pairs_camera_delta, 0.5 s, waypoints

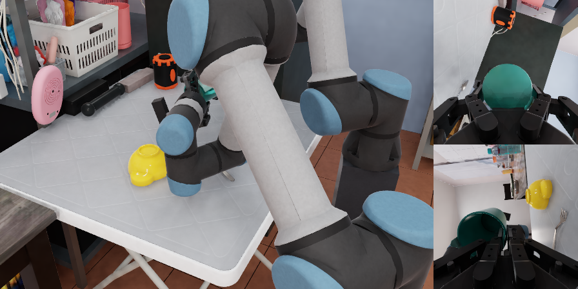R -1 -145 1247, -60 43 -68, 7 87 49, 6. L -42 -143 1178, 17 -45 88, -30 -87 -38, 71. Camera 704, 1 -84 -54

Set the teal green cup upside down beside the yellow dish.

R: position x=+0 y=+0 z=-1 rotation rx=-0.1 ry=-0.1 rz=+0.0 grip=+38 | L: position x=+0 y=+0 z=-1 rotation rx=-0.1 ry=+0.2 rz=+0.0 grip=-40
